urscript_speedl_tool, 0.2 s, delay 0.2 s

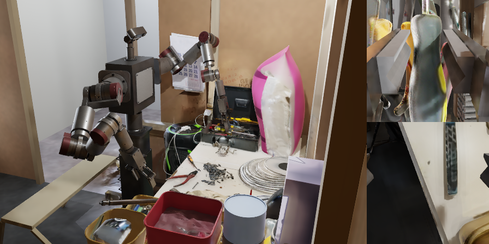R -157 738 1280, 27 91 32, 76 0 -64, 81. L 280 787 2034, 21 97 -12, -35 -4 -93, 27. Camera 881, 0 34 94, 100 0 0

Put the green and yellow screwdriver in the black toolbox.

speedl(in_tool([0.000, 0.000, 0.000, 0.00, 0.00, 0.00]), a=5) # right
rq_move(0) # right
speedl(in_tool([-0.004, 0.004, 0.010, 0.00, 0.00, 0.00]), a=5) # left
rq_move(255) # left
